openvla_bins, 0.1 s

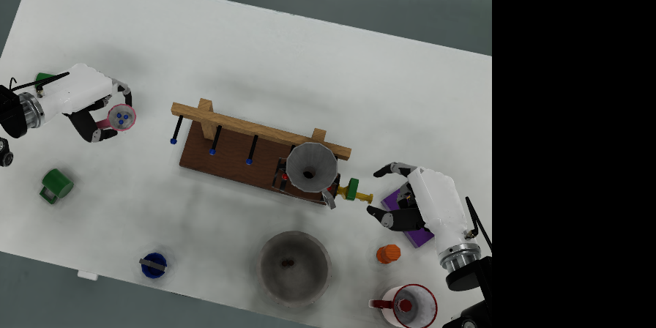R 195 46 872, -90 -14 41, 23 -96 18, 45, tips -57 128 164, -65 192 181, -59 123 127, -78 125 114, -99 131 105. L -214 -77 970, 51 45 73, 43 -87 24, 45, tips 5 111 197, 5 189 200, 20 129 150, 41 136 144, 62 141 138. Camera 1002, 0 -24 -97

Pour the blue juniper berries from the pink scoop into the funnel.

128 128 128 128 128 128 190 128 128 128 128 128 128 128 128 128 128 128 128 128 128 128 132 130 112 129 128 136 0 128 128 128 128 128 128 128 128 128 128 128 128 128 128 128
